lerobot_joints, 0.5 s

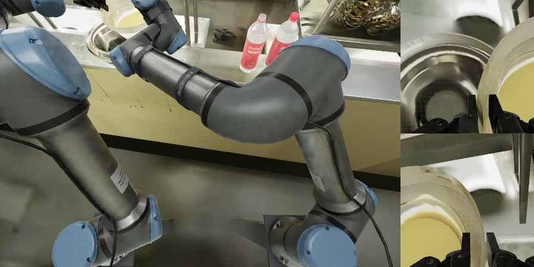R joints -43 -136 -60 -33 63 47, 810 183 243, 73 12 -67, -8 -96 -26, 16. L joints -67 -124 -69 -55 67 18, 835 395 245, 48 -23 -85, -8 -97 22, 13. Camera 78 -3 750, 39 1 -92, 1 -100 -1
{"right_j1.pos": -43.3, "right_j2.pos": -135.6, "right_j3.pos": -60.1, "right_j4.pos": -32.9, "right_j5.pos": 63.5, "right_j6.pos": 46.7, "right_grip.pos": 18, "left_j1.pos": -67.4, "left_j2.pos": -123.8, "left_j3.pos": -68.7, "left_j4.pos": -54.7, "left_j5.pos": 67.1, "left_j6.pos": 18.3, "left_grip.pos": 15}

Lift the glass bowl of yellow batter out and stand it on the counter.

{"right_j1.pos": -51.3, "right_j2.pos": -122.2, "right_j3.pos": -84.1, "right_j4.pos": -19.4, "right_j5.pos": 68.6, "right_j6.pos": 40.4, "right_grip.pos": 0, "left_j1.pos": -78.8, "left_j2.pos": -118.5, "left_j3.pos": -78.4, "left_j4.pos": -45.9, "left_j5.pos": 72.0, "left_j6.pos": 7.2, "left_grip.pos": 0}
